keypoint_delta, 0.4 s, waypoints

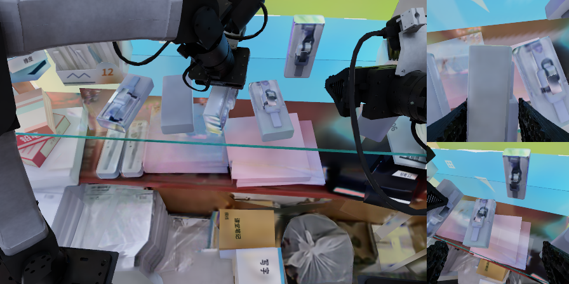R 209 346 347, -30 54 79, 95 17 25, 93. L 7 431 451, 17 88 44, 96 -6 -26, 45. Camera 539, -4 82 57, 100 5 0

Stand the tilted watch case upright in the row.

R482518512470465489467478519 L492485473534445544577447552
